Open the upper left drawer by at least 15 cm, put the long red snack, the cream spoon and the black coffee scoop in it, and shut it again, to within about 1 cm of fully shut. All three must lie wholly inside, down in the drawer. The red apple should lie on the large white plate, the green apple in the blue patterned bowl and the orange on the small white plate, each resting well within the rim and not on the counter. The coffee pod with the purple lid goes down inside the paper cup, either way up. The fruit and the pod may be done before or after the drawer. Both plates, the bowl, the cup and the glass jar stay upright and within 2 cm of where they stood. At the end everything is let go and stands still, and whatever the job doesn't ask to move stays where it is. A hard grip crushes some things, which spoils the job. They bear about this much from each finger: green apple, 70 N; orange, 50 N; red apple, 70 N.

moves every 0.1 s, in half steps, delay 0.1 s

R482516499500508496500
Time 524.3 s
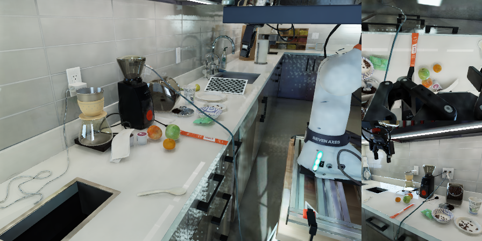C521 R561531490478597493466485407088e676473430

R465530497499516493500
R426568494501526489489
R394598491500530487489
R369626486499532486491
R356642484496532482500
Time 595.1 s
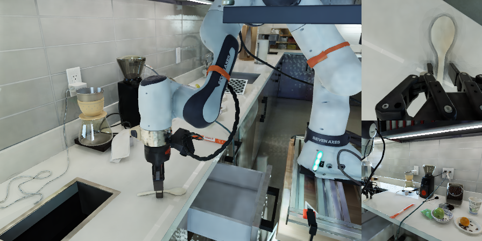C521 R486621409501600499507499400033e567483456

hold
R504500500
R504500500
R504500500
R504500500
R504500500
R504500500
R504500502
R504500502502498501467
R504500502502498501467
R504500500500500500471
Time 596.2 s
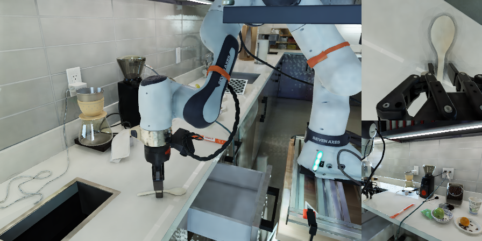C521 R486621409500600500508500400020e567483456

R504502500500500500480
R506502501500500500489
R505502503500500500491
R506484501501508498491
R508466502501514498491
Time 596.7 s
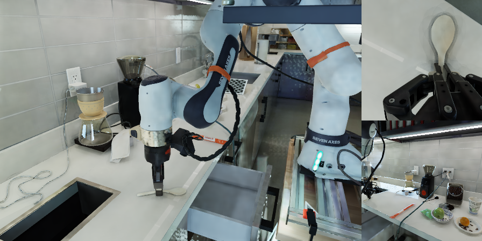C521 R486621409500600500507500400009e567483456

R518460505502540496491
R529454509503562495491
R545456513505582491491
R557460517506592489491
R584462529507598488491
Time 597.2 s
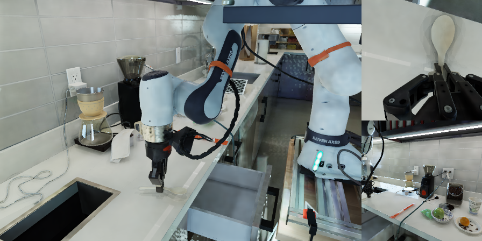C521 R487618409501600499477499403009e570480455

R607464537507600488491
R629468547508600489491
R638470551507602490491
R643474552506602492491
R645478551506602494491
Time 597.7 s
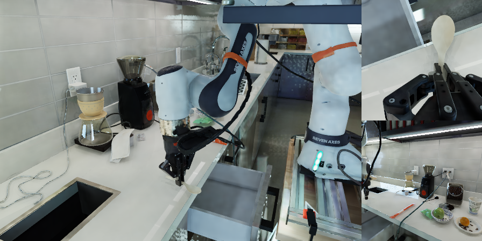C521 R507615415508600500421506439009e581470451

R645484551507602495491
R644486553507602495491
R642490553507602495491
R637492553507602495491
R633498553507602495491
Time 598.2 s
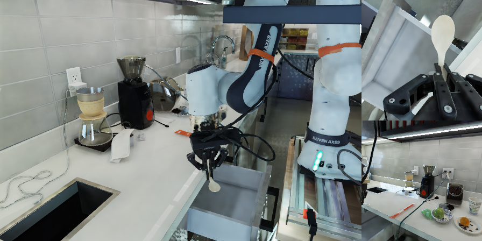C521 R531616423512599497401512498009e594462448

R625502554507600495491
R605526550505572496491
R584548547504546497491
R553574533503526499491
R531594519501514498491
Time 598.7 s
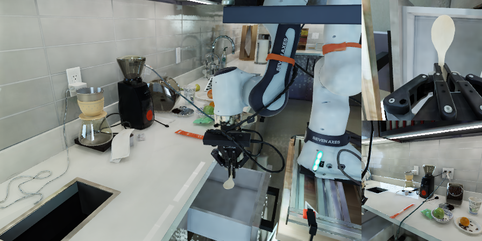C521 R548621431511599495409512539009e599460447

R515612506497508496491
R509624496496506495491e351582506
R508630489497504494491e351594490
R505630487498502495491
R507624483
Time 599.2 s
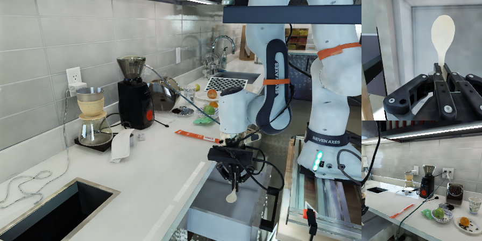C521 R552639432511599495410512542009e581470449

R513620484
R511602488
R506584489
R499568493
R494556494
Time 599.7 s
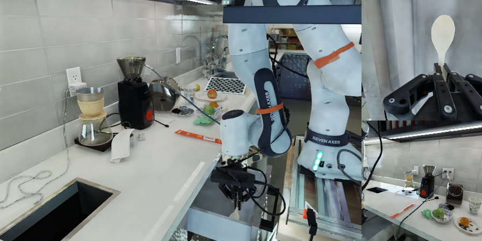C521 R554656430512599494410513541009e565484445

R493538496
R495526497
R496516495
R496510495
R497506496
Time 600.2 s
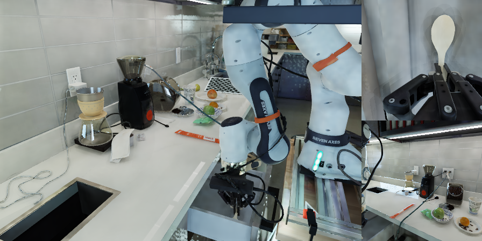C521 R554660430512599494410513542009e562489444

R497506496
R497506496
R497506496
R497506496
R499506497
R499506497
R502506496
R502504496
R501504498
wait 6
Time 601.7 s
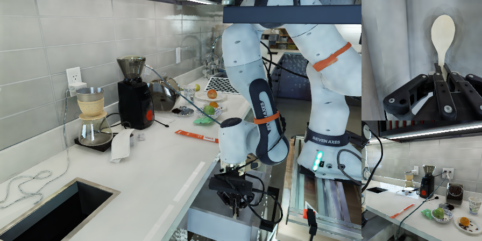C521 R553660430512599494410513542009e561490444

hold
hold
hold
hold
R502498501500500500514
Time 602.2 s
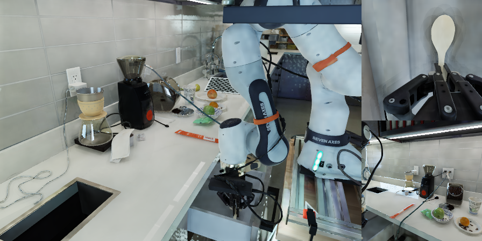C521 R553661430512599494410514542009e561490444

R500498500500500500514
R500498500500500500514
R500498500500500500505
R495470502
R488440505
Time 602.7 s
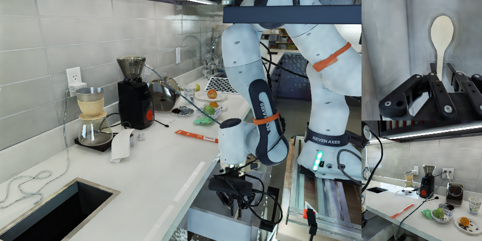C521 R553661430512599494410514542023e563488445

R482386508
R478338511
R489296512
R503272515
R506286553500482504500
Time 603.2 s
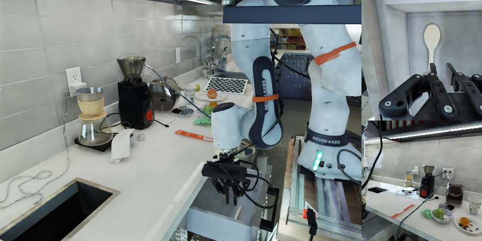C521 R548643429514599493411515542023e575475448

R503312592502460508500
R491362640502434510525
R479402666501418512525
R473434676497406510522
R467452680495400509513
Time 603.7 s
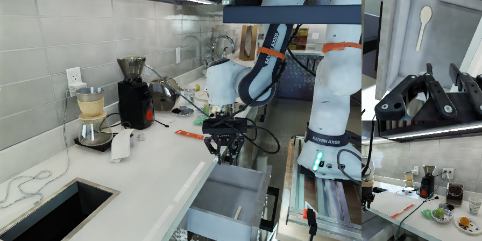C521 R541613450510599498401510508043e607457450

R460460680495396509505
R452464678495396509500
R448470677495394509500
R445480675494394506500
R448494665494398506500
